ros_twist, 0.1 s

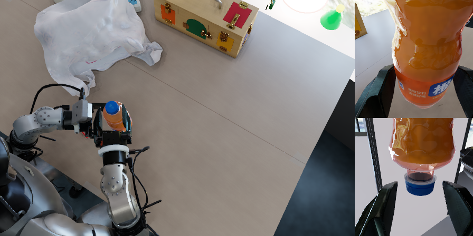R 271 -32 259, 65 75 -10, -75 66 1, 49. L 273 -22 153, 68 -69 -23, -71 -70 0, 58. Camera 188 -305 971, 22 20 -95, 66 -75 0

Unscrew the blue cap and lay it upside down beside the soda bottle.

right_twist: {linear: {x: 0.003, y: 0.003, z: 0.001}, angular: {x: 0.00, y: 0.00, z: 0.00}}
right_gripper: {position: 0.008}
left_twist: {linear: {x: 0.000, y: 0.000, z: 0.000}, angular: {x: 0.00, y: 0.00, z: 0.00}}
left_gripper: {position: 0.017}
